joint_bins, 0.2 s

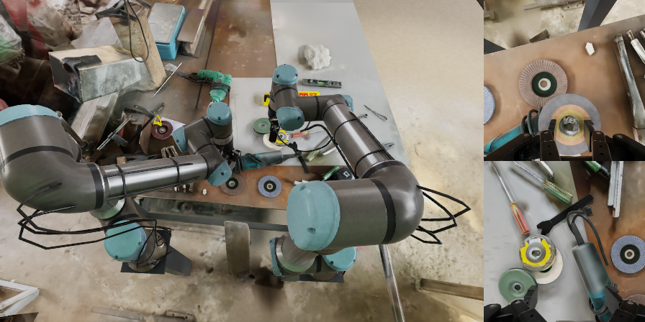R joints 97 -88 112 -114 -90 -73, 456 -145 166, 0 0 -100, -98 19 0, 87. L joints 35 -88 123 -126 -90 -37, 358 52 98, 0 0 -100, 31 95 0, 40. Camera -135 -33 1038, 46 1 -89, 4 -100 1

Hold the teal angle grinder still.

128 128 128 128 128 128 255 128 127 128 128 128 128 118
